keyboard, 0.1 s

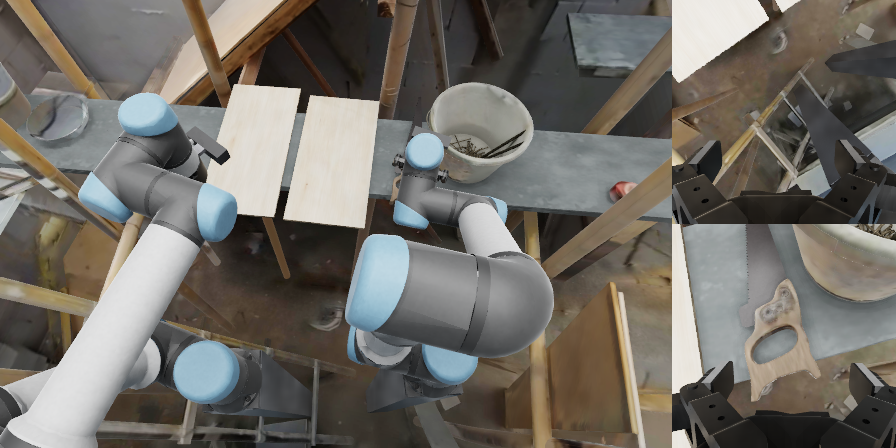R 210 892 613, 15 89 43, 92 3 -39, 85. L -300 730 423, 0 100 2, 77 1 -64, 85. Camera 1049, -2 89 45, 100 2 0

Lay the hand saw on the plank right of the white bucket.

R> d1 f13 w13 i2 q1 l1
